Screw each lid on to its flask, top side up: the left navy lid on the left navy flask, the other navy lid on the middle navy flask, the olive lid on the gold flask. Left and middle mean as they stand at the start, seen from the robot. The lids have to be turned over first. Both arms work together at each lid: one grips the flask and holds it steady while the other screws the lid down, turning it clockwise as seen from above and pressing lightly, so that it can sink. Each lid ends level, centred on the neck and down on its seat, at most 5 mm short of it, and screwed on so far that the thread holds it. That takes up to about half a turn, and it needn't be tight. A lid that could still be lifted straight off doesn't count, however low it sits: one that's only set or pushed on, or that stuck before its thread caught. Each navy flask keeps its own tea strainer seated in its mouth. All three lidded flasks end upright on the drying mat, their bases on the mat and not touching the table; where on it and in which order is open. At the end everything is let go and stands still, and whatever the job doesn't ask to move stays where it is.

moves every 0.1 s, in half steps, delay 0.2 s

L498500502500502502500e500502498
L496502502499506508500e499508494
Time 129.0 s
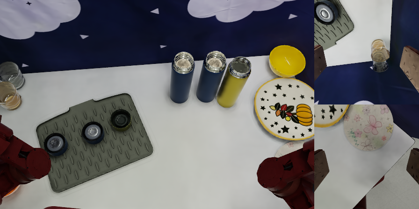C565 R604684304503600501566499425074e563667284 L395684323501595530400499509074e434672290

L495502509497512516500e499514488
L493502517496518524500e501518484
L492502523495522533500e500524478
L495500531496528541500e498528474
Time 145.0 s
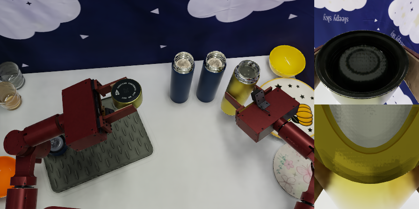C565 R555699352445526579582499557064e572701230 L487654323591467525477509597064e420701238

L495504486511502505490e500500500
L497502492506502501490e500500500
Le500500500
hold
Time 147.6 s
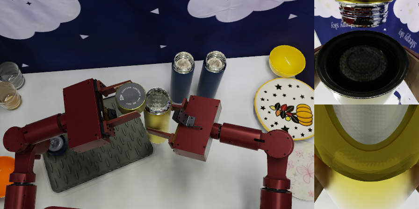C565 R499687325409527532533500594064e568700238 L490653321593469521478500598064e419701240

L525500506e493502509
L525500506e487504511
L525500506
L525500508
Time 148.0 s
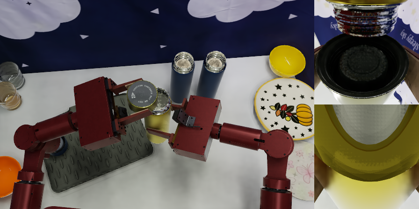C565 R499687325409527532533500594064e568700238 L496652322593468520478500598064e420701241

L525500506
L523500506e491502511
L514500505e481506512
L506506501
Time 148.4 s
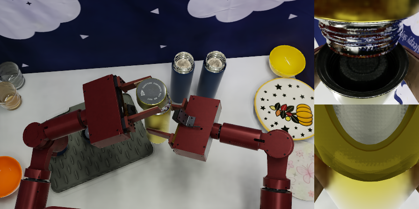C565 R499687325409527532533500594064e568700238 L502652324593468520479500598064e421700243

L506512501
L504514500
L502514500
L500510500e480506502
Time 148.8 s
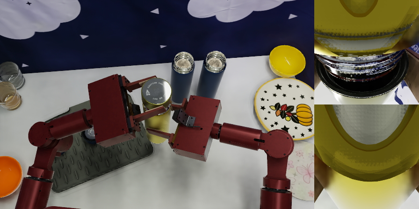C565 R499687325409527532533500594064e568700238 L503654325593469521478500598064e419701244

L500508500e476506504
L500512500
L500510500
L500508500
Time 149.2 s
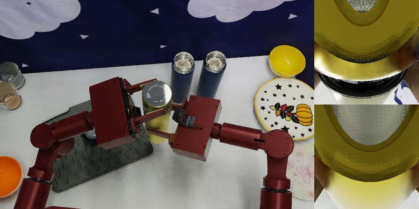C565 R499687325409527532534500594064e568700238 L503656324593468520478500598064e417702244

L500508500
L500506500
L500504500500500500514e488504503
L500502500500500500510e488502503
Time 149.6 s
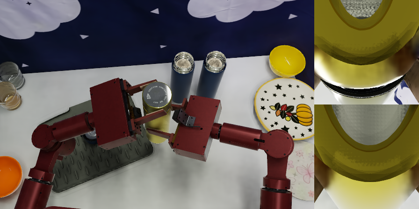C565 R499687325409527532534500594064e568700238 L503657324593468520478500598064e417702244

L500502500500498502505
hold
hold
hold
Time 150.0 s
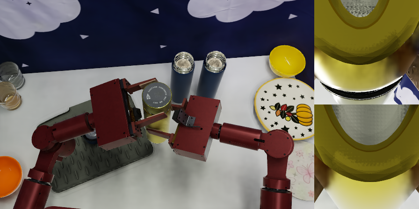C565 R499687325409527532533499594064e568700238 L503658324593468521478500597075e415702244

hold
L500502500497500512500
L500502500494500525500
L500502502495500533500
L498504502493500537500
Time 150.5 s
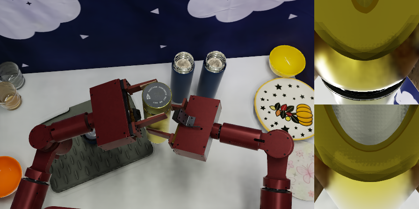C565 R499687325409527532533499594064e568700238 L503658324594475521478501598075e413702246

L498504502495498539500
L500502502495498539500
L498502504495500539500
L498502504495500539500
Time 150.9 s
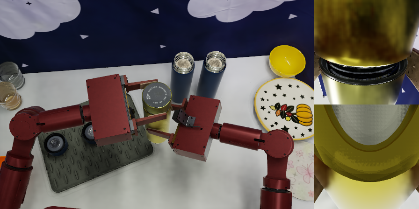C565 R499687325409527532533499594064e568700238 L503659324597507522478502597075e406700261

L498500502495500537500
L498500500495500537500
L498500502493500537500
L498498502493500537500
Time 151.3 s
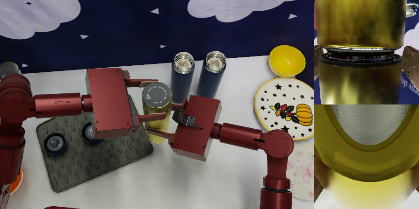C565 R499687325409527532533499594064e568700238 L503661324591536520478501597075e407692279

L498498500495500537500
L498498500495500537500
L498498502493500537500
L498498502493500535500
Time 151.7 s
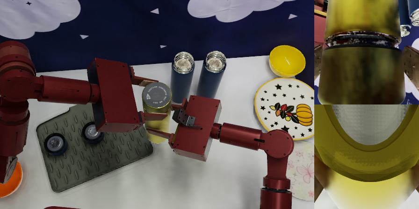C565 R499687325409527532533499594064e568700238 L502661324579558518478501597075e413680293

L498496500493500535500
L498496500493498535500
L498496500491488529500
L498494500488478525500
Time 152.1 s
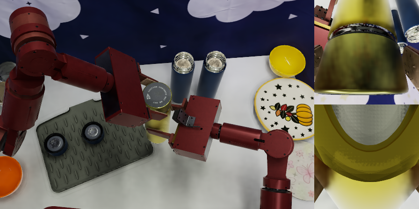C565 R499687325409527532533499594064e568700238 L502661324560579513477501597075e422665304

L498494500488476525500
L498494500486476525500e528440518
L498492500486474523500e526440516
L498492500488474523500
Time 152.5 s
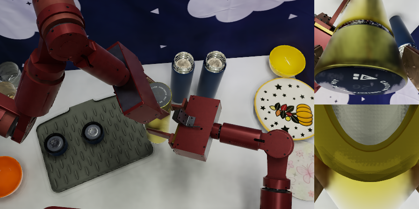C565 R499687325409527532533499594064e568700238 L501661324538592512459505591075e432651307

L498494500488474523500
L498494500488476523500
L498494500488476523500e526440502
L498492500486474525500e524436502
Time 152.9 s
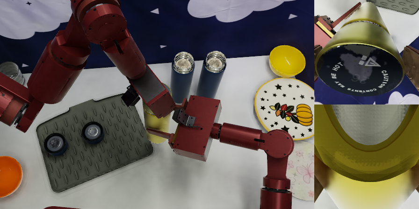C565 R499687325409527532533499594064e568700238 L500660324521597509443505582075e437641308

L498492500488478521500
L500494498491480517500
L500496500495488511500
hold
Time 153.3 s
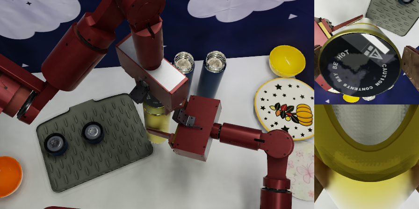C565 R499687325409527532533499594064e568700238 L500659323502600500427501568075e443630308

hold
hold
hold
L502504500
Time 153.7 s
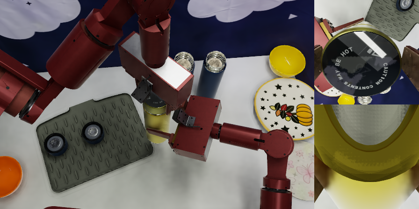C565 R499687325409527532533499594064e568700238 L500658323500600499426501567075e445628307

L504508502
L502504502500500500460
L500500500500500500460
L500500500500500500460
L500500500500500500460
L500500500500500500460
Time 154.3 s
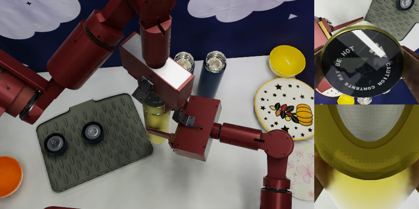C565 R499687325409527532534500594064e568700238 L500659324500600500426501567064e445628307

L500504500
L500508500
L500510500
L500508500e487496509
L500504500e487492511
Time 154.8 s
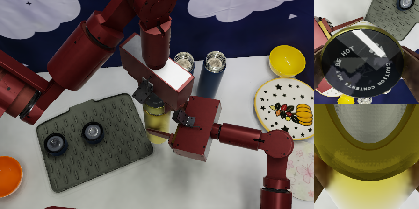C565 R499688325409528532533500594064e568700238 L500660323500600500426501567064e445628307

L500502500500546500490
L500502500502590500490
L500500500500600500490
L500500500500600500490
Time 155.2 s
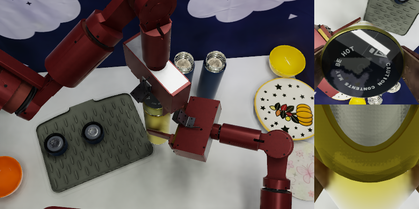C565 R499688325410528532533500594064e568700237 L500660323501600500453500588064e443626309

L500502500500598500490
L498502500500598500490
L498502500500598500490e485482511
L500500500500598500490e487480511
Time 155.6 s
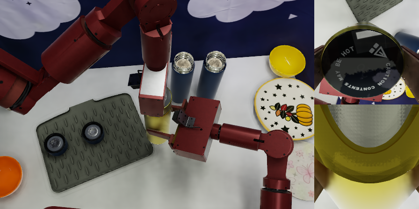C565 R499687324409527532533499594064e568700237 L500661323500600500531500595064e441624311

L502498500500598500490
L500500500500596500490
L500500500500598500490
L500500500500598500490
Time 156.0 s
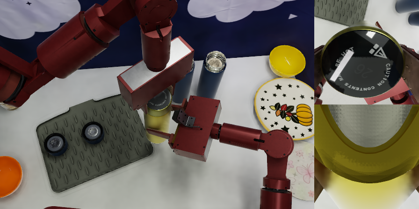C565 R499687324409527532533499594064e568700238 L500661324500600500589500546064e438621312

L500500500500598500490
L498502500500598500490
L498490500500554500490
L500478500500508500490
